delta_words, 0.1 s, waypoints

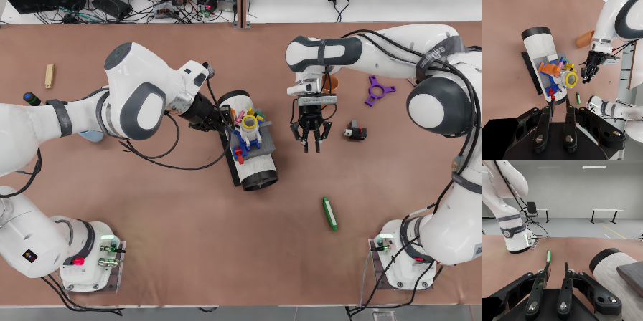R 231 882 371, 5 38 -92, -100 -3 -6, 32. L -44 722 367, 53 85 1, 85 -53 2, 25. Camera 1038, 0 94 35, 100 0 0

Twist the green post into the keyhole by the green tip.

R right 26 down 24 near 25 tipaway 3 ccw 3 close 1 L right 0 tipaway 0 open 1
